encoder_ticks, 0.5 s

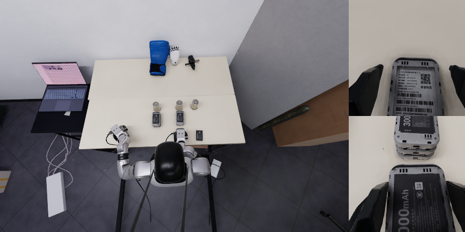R joints -5 -17 39 -44 51 49 -74, 234 -68 45, 80 -2 -60, -1 -100 3, 63. L joints -2 41 14 -7 -66 37 43, 282 375 39, 64 50 -58, 62 -79 0, 73. Camera 0 -15 1006, 35 -2 -94, -6 -100 0
1990,1860,2494,1552,2626,2607,1210,63,2022,2518,2213,1964,1297,2465,2536,73

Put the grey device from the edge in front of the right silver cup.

2044,1565,2076,1547,2882,2604,1491,52,2022,2518,2213,1964,1297,2465,2536,73
